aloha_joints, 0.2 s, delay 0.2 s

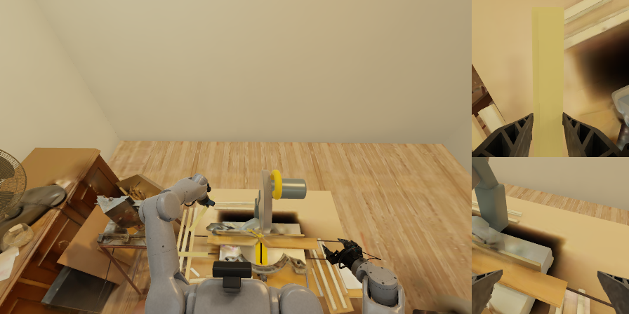R joints 14 57 -8 -127 53 33 49, 249 -419 299, 76 25 -60, 33 -94 2, 78. L joints -26 -75 72 -74 -137 44 -9, 500 193 128, 6 -4 -100, -42 -91 1, 23. Camera -80 -26 1239, 66 4 -75, 3 -100 -2
[-0.453, -1.306, 1.250, -1.288, -2.389, 0.760, -0.159, 0.30, 0.238, 0.994, -0.138, -2.215, 0.928, 0.571, 0.850, 1.00]

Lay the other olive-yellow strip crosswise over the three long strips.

[-0.650, -1.241, 1.311, -1.556, -2.102, 0.598, -0.314, 0.00, 0.238, 0.994, -0.138, -2.215, 0.928, 0.571, 0.850, 1.00]
